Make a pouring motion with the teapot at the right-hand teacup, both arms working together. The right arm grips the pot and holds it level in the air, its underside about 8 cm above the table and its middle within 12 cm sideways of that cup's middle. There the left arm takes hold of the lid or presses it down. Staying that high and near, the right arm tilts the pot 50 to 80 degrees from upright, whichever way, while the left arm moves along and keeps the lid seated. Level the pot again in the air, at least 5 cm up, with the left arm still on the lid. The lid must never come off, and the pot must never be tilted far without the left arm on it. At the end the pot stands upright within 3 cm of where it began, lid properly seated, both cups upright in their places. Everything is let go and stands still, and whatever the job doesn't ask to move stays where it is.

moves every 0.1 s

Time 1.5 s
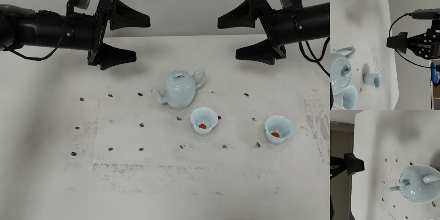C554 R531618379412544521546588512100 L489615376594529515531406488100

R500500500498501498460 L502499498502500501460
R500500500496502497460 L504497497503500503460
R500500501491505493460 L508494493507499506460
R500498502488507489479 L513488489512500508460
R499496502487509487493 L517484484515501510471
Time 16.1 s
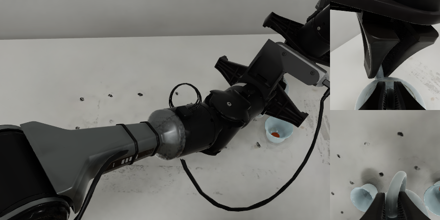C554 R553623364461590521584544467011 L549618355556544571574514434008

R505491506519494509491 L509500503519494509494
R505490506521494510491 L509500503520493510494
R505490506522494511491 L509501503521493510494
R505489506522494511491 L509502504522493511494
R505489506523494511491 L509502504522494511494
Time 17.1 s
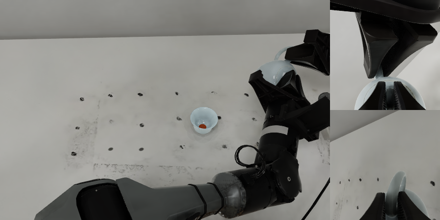C554 R558619368435552555569570515011 L557620357534506594570565470008

R502494501515494510491 L506508502514496508494
R502494500514495510491 L505508502513496508494
R502494500514495510491 L506507503513496507494
R501494500511496509491 L504506502510497506494
R500494499508496508491 L503506501507498505494
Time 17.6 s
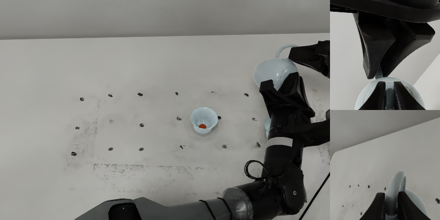C554 R560619369428537558562572531011 L559622359530492595564575486008

R499493498507497507491 L502505501505498503494
R499493498505498507491 L502503501503499502494
R498493498503498506491 L501503500
R498494498502498505491 L500503500
R498494498501498505491 L501503500
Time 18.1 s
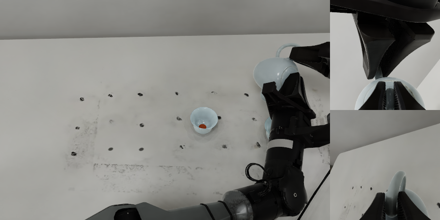C554 R560619369426533559560572535011 L560623359529490595562578490008

R498494498501498505491 L501503500
R498494498501499504491 L500503500
R497494498501499503491 L500503500
R497495499 L500503500
R498496499 L500503500
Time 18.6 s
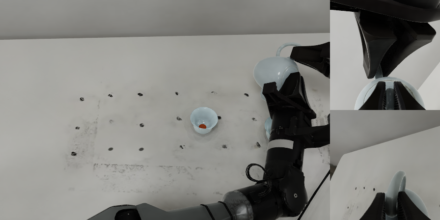C554 R560618369425531559559572536011 L560622359528488595562578491008

R498497499 L501504500
R498498499 L501504500
R498498499 L501504500
R498498499 L501503500
R498498499 L501503500
R498498499 L501503500
R498498499 L501502500
R499498499 L500502500
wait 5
